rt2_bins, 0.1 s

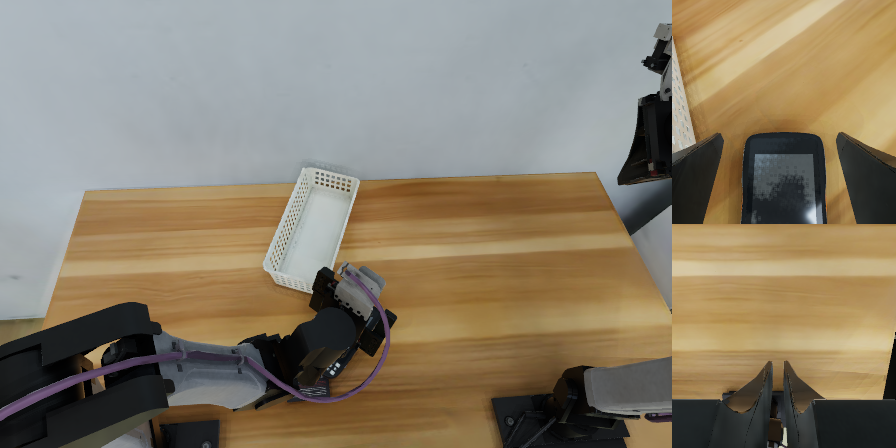R 269 -373 323, 48 0 -88, 0 -100 0, 8. L 203 -18 75, 72 -61 -33, -65 -76 -2, 86. Camera -47 72 742, 52 -7 -85, -8 -100 4

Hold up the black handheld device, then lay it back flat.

0 128 128 128 128 128 128 234 128 128 128 128 127 128 1
